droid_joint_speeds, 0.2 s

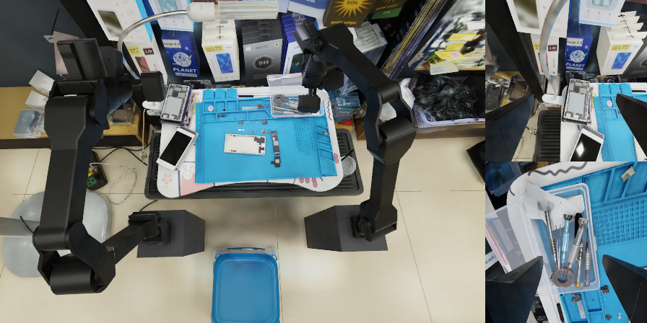R joints 21 127 115 -75 3 122, 416 -157 101, 6 -2 -100, -98 19 -7, 63. L joints 1 70 73 -45 1 0, 350 313 283, 75 -1 -66, 0 -100 1, 85. Camera -30 53 788, 31 0 -95, -3 -100 -1

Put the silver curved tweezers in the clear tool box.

[0.02, -0.38, -0.28, -0.07, 0.01, 0.01, 0.31, 0.00, 0.00, 0.00, 0.00, 0.00, 0.00, 0.00]
